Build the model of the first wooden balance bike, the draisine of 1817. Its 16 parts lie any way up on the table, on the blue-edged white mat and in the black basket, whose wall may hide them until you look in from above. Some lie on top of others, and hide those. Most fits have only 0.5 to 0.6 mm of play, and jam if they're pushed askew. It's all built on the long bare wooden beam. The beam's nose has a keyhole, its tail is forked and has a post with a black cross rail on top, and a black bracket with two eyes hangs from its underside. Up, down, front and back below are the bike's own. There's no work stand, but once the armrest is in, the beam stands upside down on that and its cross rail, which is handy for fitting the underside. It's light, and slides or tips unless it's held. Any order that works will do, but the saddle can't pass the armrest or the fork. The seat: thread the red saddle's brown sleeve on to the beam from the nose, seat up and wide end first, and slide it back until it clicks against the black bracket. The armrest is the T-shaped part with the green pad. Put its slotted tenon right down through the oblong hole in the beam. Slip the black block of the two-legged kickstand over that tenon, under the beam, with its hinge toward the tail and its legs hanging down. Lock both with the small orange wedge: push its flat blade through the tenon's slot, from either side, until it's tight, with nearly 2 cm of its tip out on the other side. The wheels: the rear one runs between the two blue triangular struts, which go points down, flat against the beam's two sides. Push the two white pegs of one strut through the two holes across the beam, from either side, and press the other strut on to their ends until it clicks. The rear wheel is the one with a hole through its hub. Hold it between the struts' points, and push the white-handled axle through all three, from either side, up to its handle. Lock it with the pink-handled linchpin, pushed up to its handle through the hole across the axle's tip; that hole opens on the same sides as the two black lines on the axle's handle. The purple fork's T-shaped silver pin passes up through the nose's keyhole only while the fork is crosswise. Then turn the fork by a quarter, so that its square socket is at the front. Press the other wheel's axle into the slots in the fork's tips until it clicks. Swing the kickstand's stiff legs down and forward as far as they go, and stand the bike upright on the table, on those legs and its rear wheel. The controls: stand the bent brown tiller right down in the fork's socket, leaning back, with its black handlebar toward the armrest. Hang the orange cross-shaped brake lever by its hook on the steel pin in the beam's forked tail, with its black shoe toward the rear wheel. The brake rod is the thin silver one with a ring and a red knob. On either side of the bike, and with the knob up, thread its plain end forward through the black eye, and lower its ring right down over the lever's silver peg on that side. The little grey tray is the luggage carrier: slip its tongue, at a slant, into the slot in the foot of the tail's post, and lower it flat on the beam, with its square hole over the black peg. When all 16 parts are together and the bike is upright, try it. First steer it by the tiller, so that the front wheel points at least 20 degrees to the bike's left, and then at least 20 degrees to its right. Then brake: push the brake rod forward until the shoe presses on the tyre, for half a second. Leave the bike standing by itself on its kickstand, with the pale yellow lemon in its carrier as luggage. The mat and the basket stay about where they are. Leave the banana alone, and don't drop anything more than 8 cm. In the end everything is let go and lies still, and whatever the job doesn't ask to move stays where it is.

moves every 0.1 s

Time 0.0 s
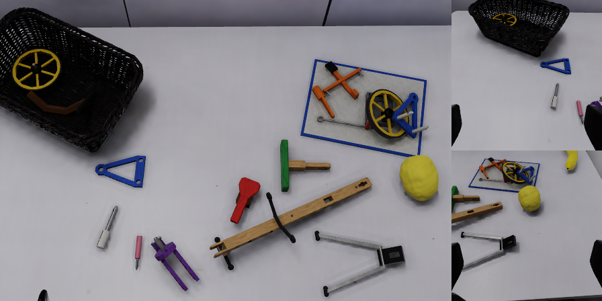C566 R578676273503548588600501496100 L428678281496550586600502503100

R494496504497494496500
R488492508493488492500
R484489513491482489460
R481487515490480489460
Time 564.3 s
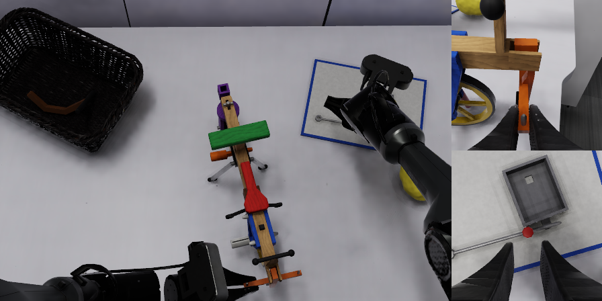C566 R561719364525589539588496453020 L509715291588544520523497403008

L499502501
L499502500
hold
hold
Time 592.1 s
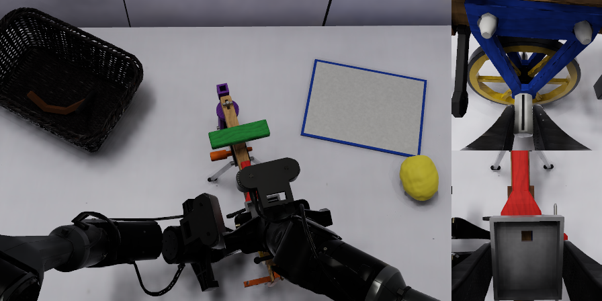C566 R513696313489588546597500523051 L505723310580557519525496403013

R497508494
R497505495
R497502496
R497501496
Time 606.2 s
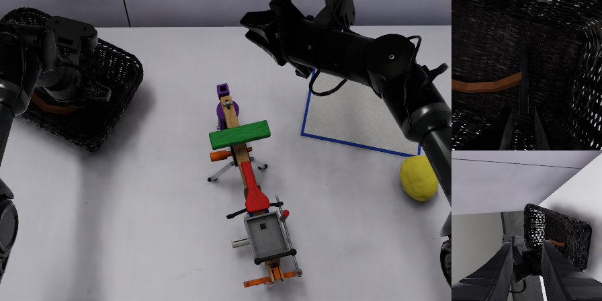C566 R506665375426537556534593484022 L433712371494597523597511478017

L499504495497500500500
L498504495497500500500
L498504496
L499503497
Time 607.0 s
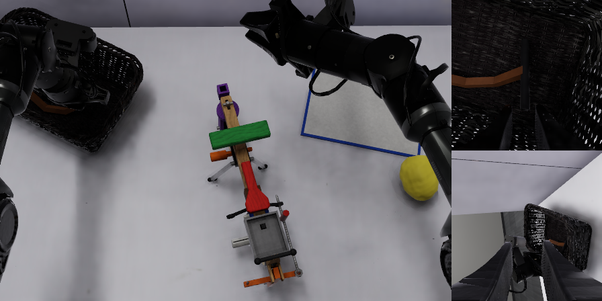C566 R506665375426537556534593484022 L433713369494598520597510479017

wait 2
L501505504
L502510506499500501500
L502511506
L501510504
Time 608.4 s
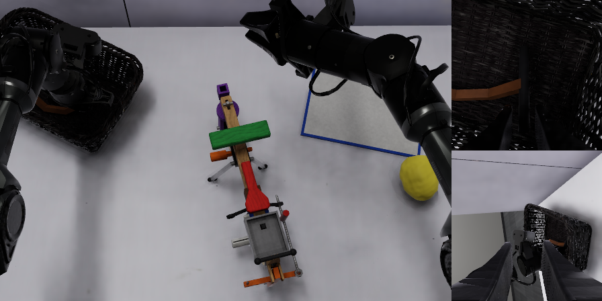C566 R506665375426537556534593484022 L433719372494598519597510478017

L499503502
L499503502
L499502502
L499502501
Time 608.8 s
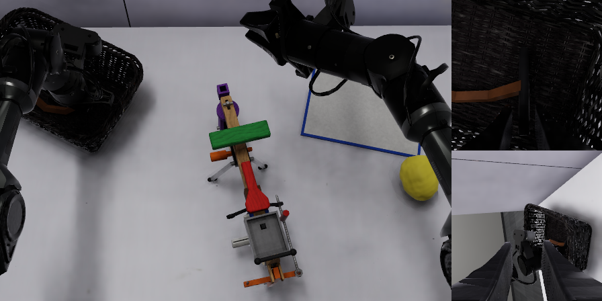C566 R506665375426537556534593484022 L433720372494598519597510478017

hold
hold
hold
hold
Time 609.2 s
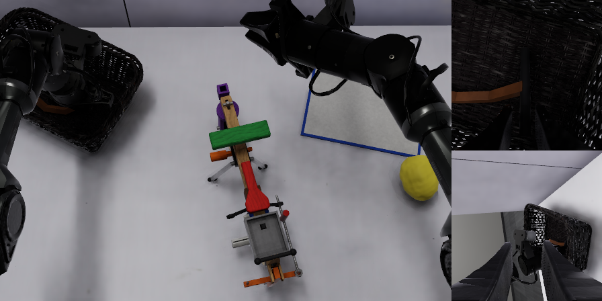C566 R506665375426537556534593484022 L433720372494598520597510478017

hold
L501502501
L501505501
L501507502
L501509502500499499500
L501506501500499499483
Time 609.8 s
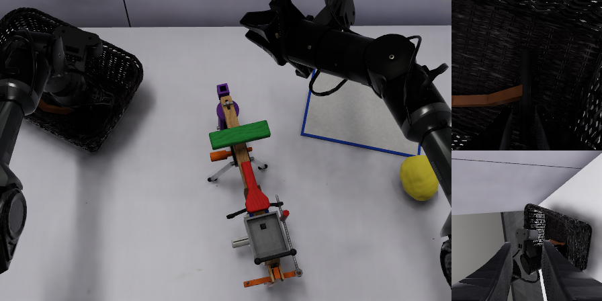C566 R506665375426537556534593484022 L433722373494598520597510479013

L501503500500500499483
L500501500500500500492
L500501499499500500492
L500501499499500500492
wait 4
L501497499
L502493499500500500492
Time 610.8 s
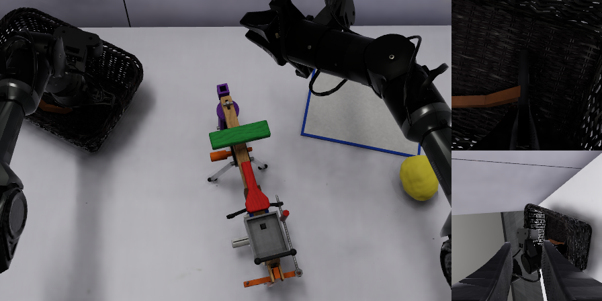C566 R506665375426537556534593484022 L433722373494598520597510479008

L503487497
L503482496
L503476496
L503470497
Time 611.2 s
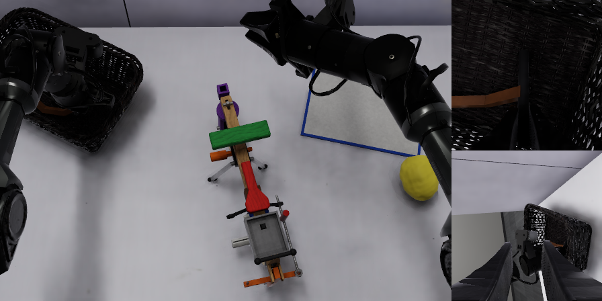C566 R506665375426537556534593484022 L433720371494598518597510479008

L503475499
L502481500
L502488501
L502490501
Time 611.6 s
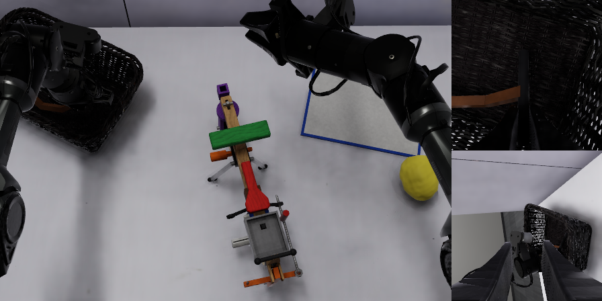C566 R506665375426537556534593484022 L433717371494598518597510479008

L502490501
L501490501
L501491501
L501494501
L501497501
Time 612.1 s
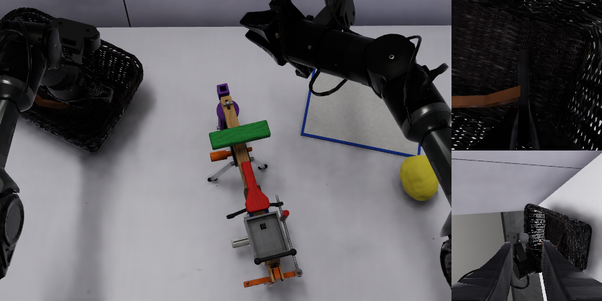C566 R506665375426537556534593484022 L434714371494598520597510479008

hold
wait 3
L498491505504502503492
L496480511509502506492
L495466518515504509492
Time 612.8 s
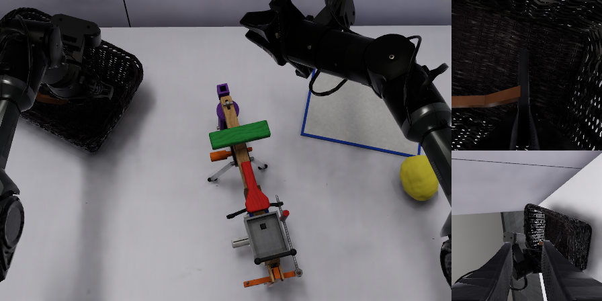C566 R506665375426537556534593484022 L434711373491597524597514478008

L494456523520506511492
L513456521520507504492
L531460517519507497492
L544472510514506490492
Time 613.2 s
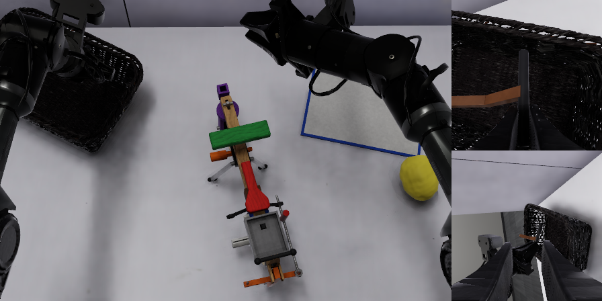C566 R506665375426537556534593484022 L438697378490589544594523475008

L548481504509505486492
L548487501506504484492
L533493500504503488492
L533491500504502488492
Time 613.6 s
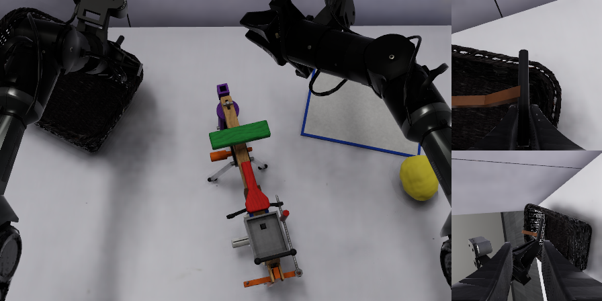C566 R506665375426537556534593484022 L451692378505587549596510473008

L535489499504503487492
L542485498504503484492
L532488499504502488492
L532487498504502488492
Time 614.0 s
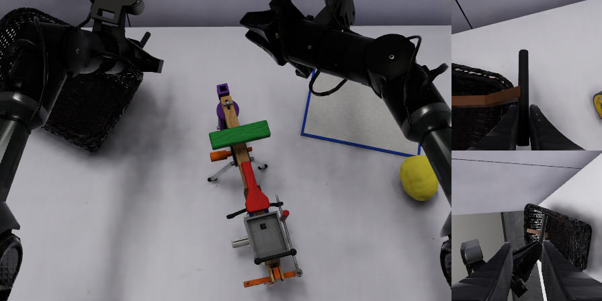C566 R506665375426537556534593484022 L462688376518585550596497471008

L534485497504502487492
L540482496504503484492
L531485498504502488492
L537480496504502485492
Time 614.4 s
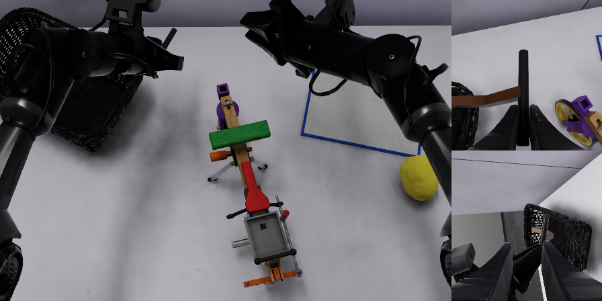C566 R506665375426537556534593484022 L473683374531580551594484469008

L544474493504502481492
L550468490504502478492
L551464489504502477492
L541468491503501480492
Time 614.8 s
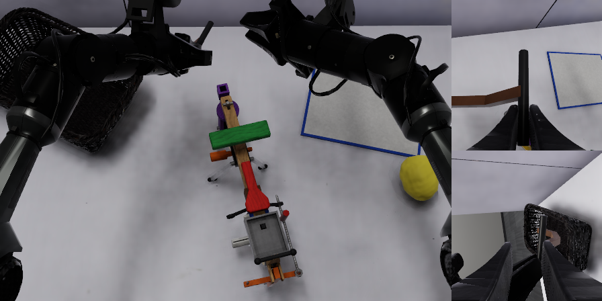C566 R506665375426537556534593484022 L489674370549570552587464466008

L532474493503500483492
L518485497502499490492
L508492500502499495492
L501497503
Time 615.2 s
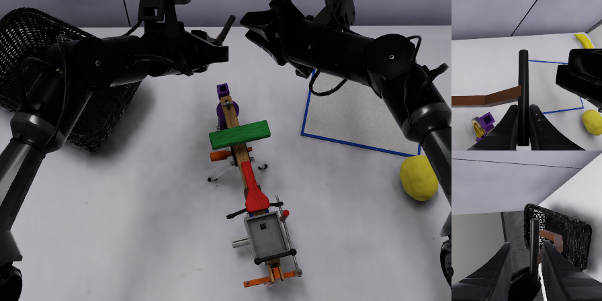C566 R506665375426537556534593484022 L495669368556565552583456466008

L499498503
L499499503
L499499503
L499499503
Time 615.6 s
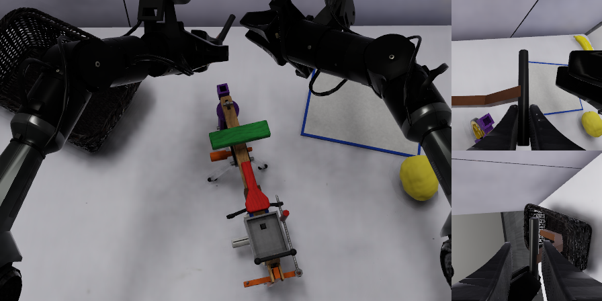C566 R506665375426537556534593484022 L495669368556564553583455466008

L499499502
hold
hold
hold
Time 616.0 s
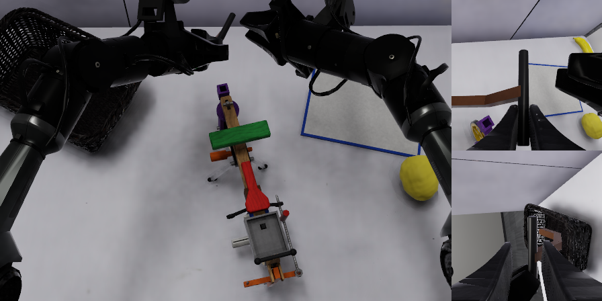C566 R506665375426537556534593484022 L495669369556563553583455466008

R495504502499499501500
R492508504
R491508505
R489507504
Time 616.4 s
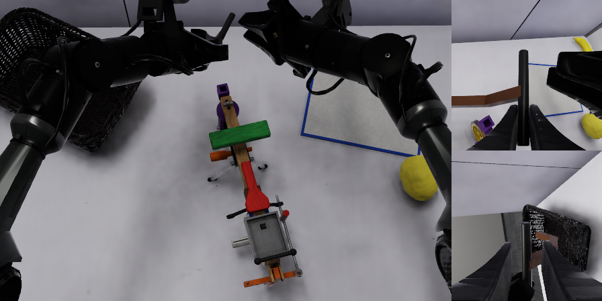C566 R506668376426537556533593482022 L495669369556563553583455466008

R488504503
R488502503
R489501503
R490501503
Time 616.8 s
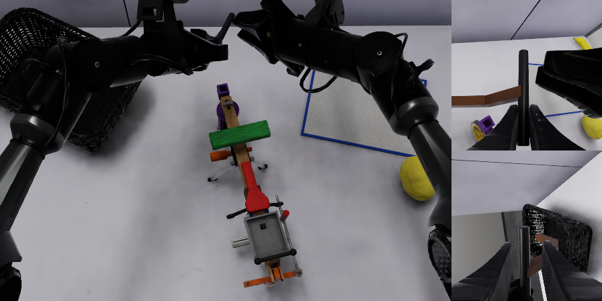C566 R503669378425537555533593483022 L495669369556563553583455466008

R490502504
R491502504
R493501502
R495501501
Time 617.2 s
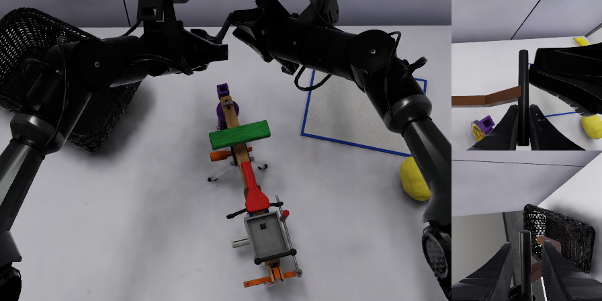C566 R502669379424536555532593483022 L495669369556563553583455466008

R496500500
R496500500
R497500500
R497500500
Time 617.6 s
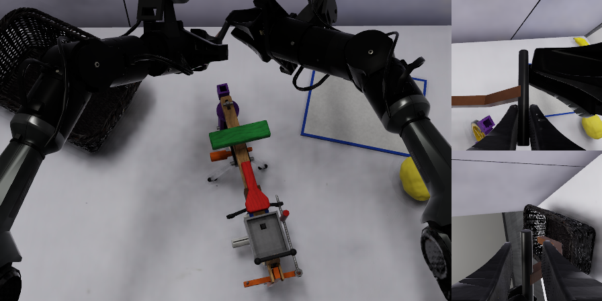C566 R501669379425536555533593483022 L495669369556563553583455466008

hold
hold
hold
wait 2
R498501502
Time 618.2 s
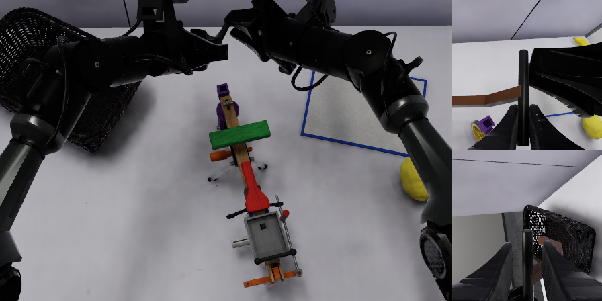C566 R501669379425536555533593483022 L495669369556563553583455466008

R496502503
R496502503
R495503503
R494502504500500501500
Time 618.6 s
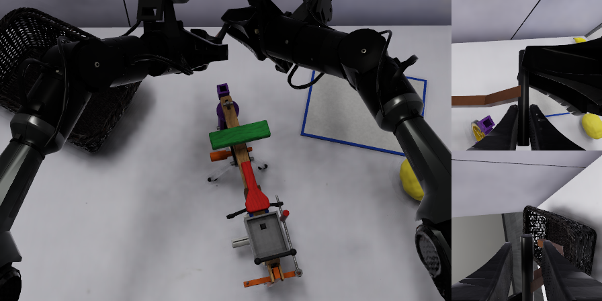C566 R499670380425536555533593483022 L495669369556563553583455466008

R496502504
R498501502500500501479
R499499501500500501479
R500499500500500501492
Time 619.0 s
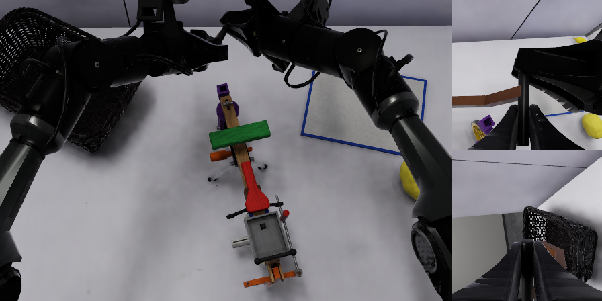C566 R498671381425536555533593484009 L495669369556563553583455466008

R500499500500500501492
R500499500500500501493
hold
hold
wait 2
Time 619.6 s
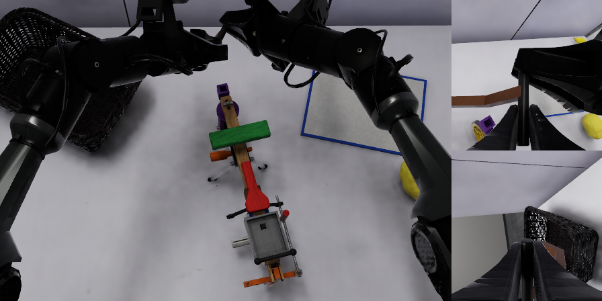C566 R498671381425536555532593484009 L495669369556563553583455466008

hold
L501500500500500500514
L500500500500500500511
L501500500500500500508
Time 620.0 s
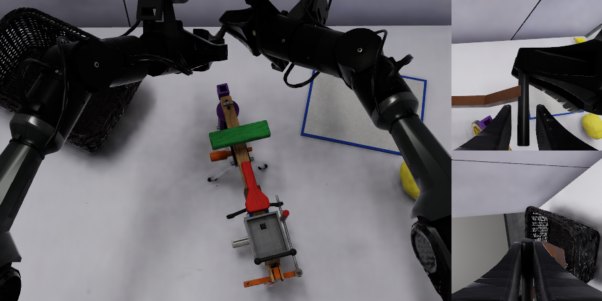C566 R498670381424535555532593484009 L495669369556563553583455466019

hold
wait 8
L493494495
L486489490
L473487492502497503500
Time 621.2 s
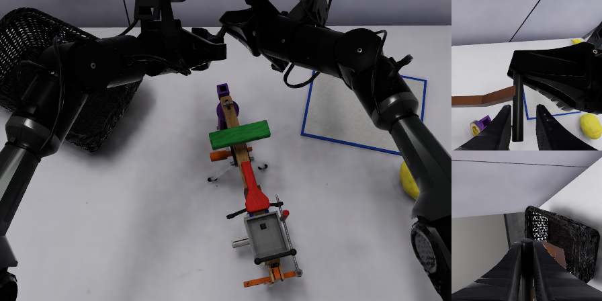C566 R498671381424535555532593483009 L494666367556562555583455466019

L462490495503494506500
L457499506506491510500
L456507516508489513500
L466508517507490510500
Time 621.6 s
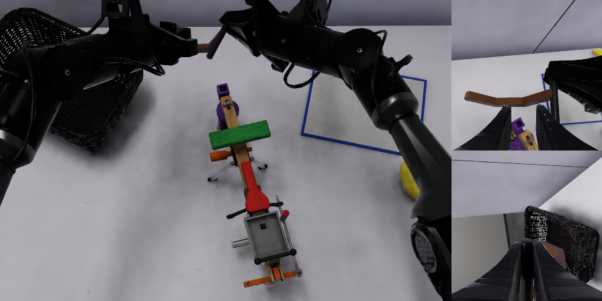C566 R498671381425536555532593483009 L481664370545562564589466470019

L466506518509491511500
L463503520512490512500
L470501515509493510500
L469498515511493510500
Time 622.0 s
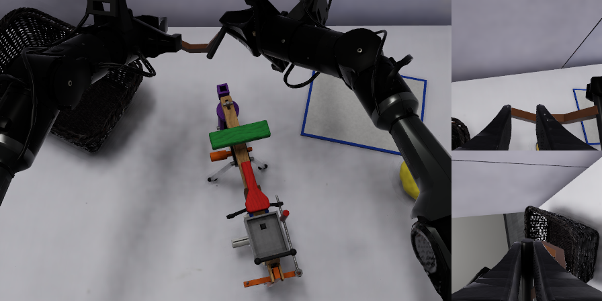C566 R498671381425536555532593483009 L473664376533558574594479474019

L467496516513493511500
L465496518516494514500
L466496519518495515500
L477512514517500514500
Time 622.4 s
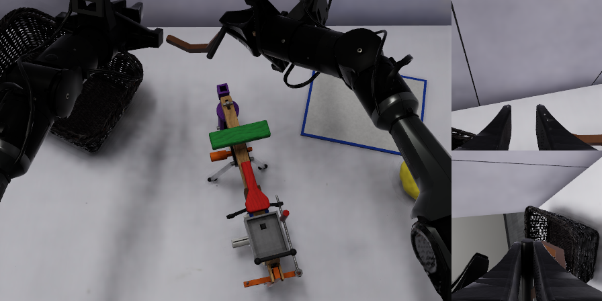C566 R498671381425536555532593483009 L464663382522548585597496477019

L487528511516503512500
L493532507513504509500
L502536500511507506500
L509539494509510505500
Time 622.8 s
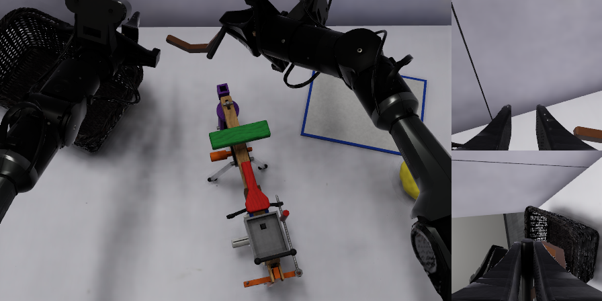C566 R498671381425536555532593483009 L463674383524535591595510471019

L513539490508513504500
L516538484506514502500
L518535479505514500500
L520533476504514498500
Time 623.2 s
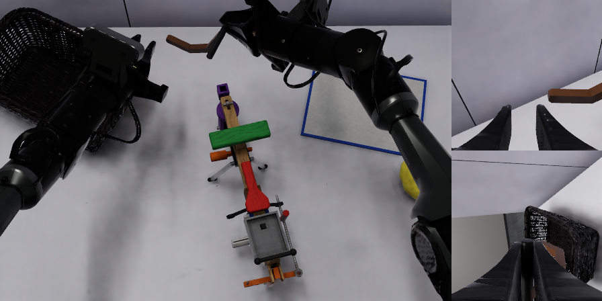C566 R498671381425536555532593483009 L468683378536529589590513459019

R496497497503497497493 L521530472503514497500
R493494493507494494493 L521529469502514496500
R491491491510492493493 L520527468501514496500
R487487488513489491493 L519525466500514495500
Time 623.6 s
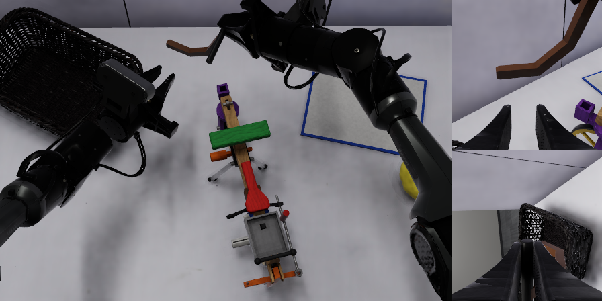C566 R497671379424538553538592490009 L476690368551524582583511445019

R486484486515487490493 L519524463499514494500
R489485488513490492493 L514519471499511495500
R489486487514489491493 L511516474498509495500
R488486486516488490493 L509514475498508495500
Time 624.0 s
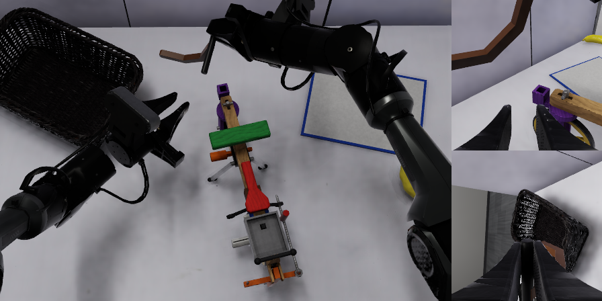C566 R493668375422540548548588506009 L481694358563520575576507435019

R488485486518486488493 L505511482497505496500
R488484484519486488493 L502510489497503498500
R489486484519486487493 L499508495
R490488484519486487493 L498508497
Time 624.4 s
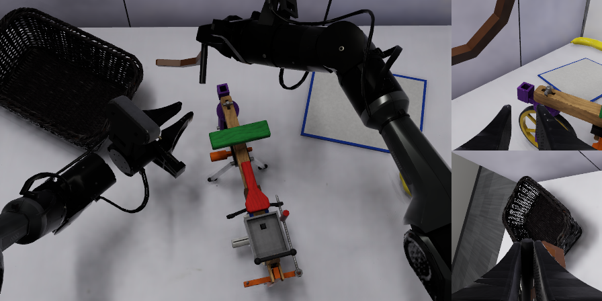C566 R490666371420543543557577529009 L482694355566519573573504432019

R491492485519486486493 L497508497
R492495485518486485493 L497508497
R494499486518487485493 L498507498
R495501487517487485493 L499505499
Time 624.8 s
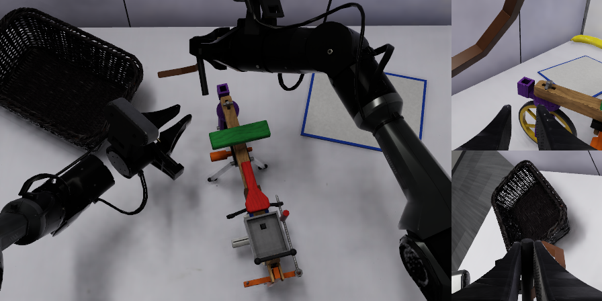C566 R487666366422550538563560550009 L482696355566520572573503432019

R496502488517487485493 L499502499
R497504488517487484493
R498504489517487484493
R499503489517487485493
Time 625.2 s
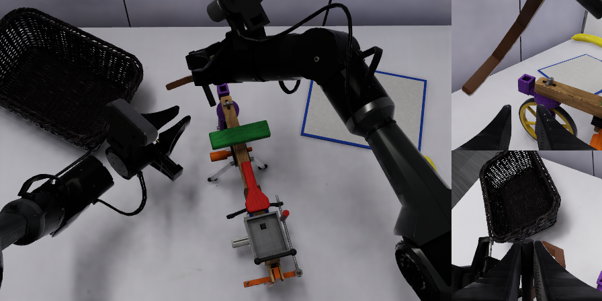C566 R487670363426558535563540567009 L481696354566521572574503432019

R499502490517486485493
R500502490517486485493
R501504491516486484493
R501503492516486484493
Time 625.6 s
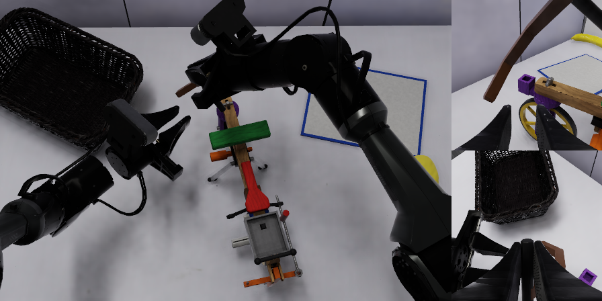C566 R487672359432565533557517581009 L481696354566521572574503432019

R502502492516486485493
R503501493516486485493
R503501494516486485493
R504502494515486484493
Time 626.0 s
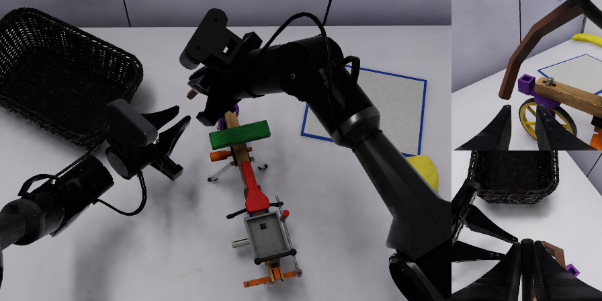C566 R488675356440573533542493590009 L481696354566521572574503432019

R504502494515486484493
R505500495515486484493
R505498496515486485493
R506498496515486485493
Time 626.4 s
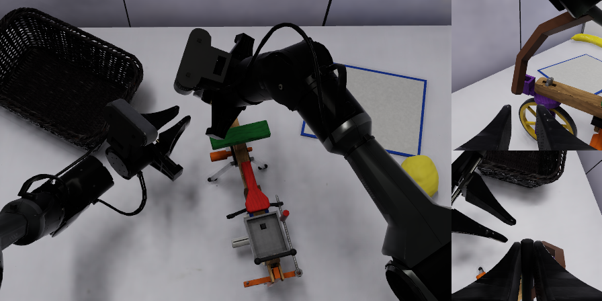C566 R489676355448578535527476593009 L481696354566521572574503432019

R506497497515486484493
R507498497514486484493
R508499498514486483493
R508498499514486484493
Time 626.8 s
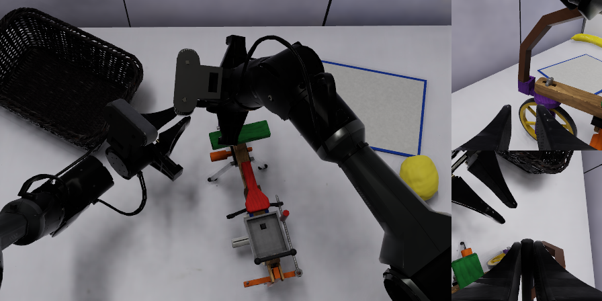C566 R492677353457582538506461592009 L481696354566521572574503432019

R508497499513486483493
R509499499513486483493
R507502499509490487493
R504503501507493492493
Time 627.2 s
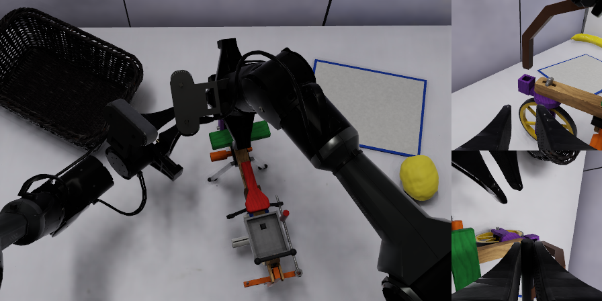C566 R494677353466584541485452586009 L481696354566521572574503432019

R502505501504496496493
R500506501504497497493
R499505502504497498493
R498502503504498499493
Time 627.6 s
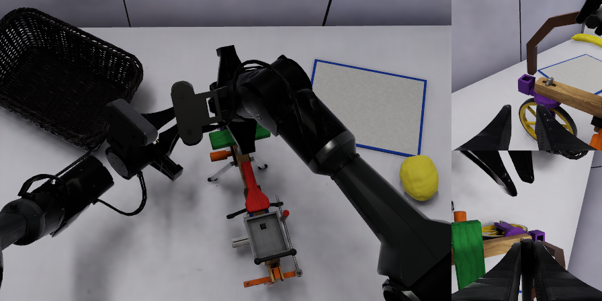C566 R495681352469586541479452585009 L481696354566521572574503432019

R497499503503498501493
R497496503503499501493
R497495503503499502493
R497495502502500502493
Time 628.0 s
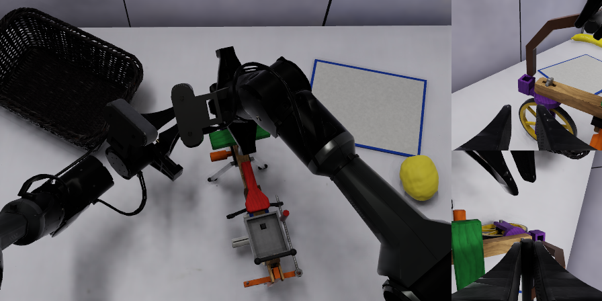C566 R495681352469585542479451584009 L481696354566521572574503432019

R497495502
R498497502
R498497501
R498498501
